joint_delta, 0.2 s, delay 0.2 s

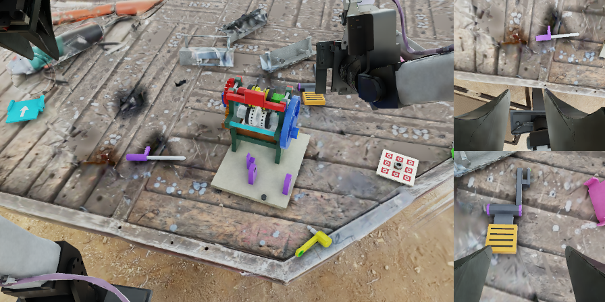R joints 24 110 67 14 16 7, 496 -125 98, 88 9 -47, 12 -99 2, 81. L joints 13 85 110 -87 6 9, 275 349 310, 48 1 -88, 3 -100 1, 38. Camera -82 1 558, 61 15 -78, 15 -99 -8

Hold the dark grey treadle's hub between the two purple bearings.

R544589511542525560501 L500500500500500500499
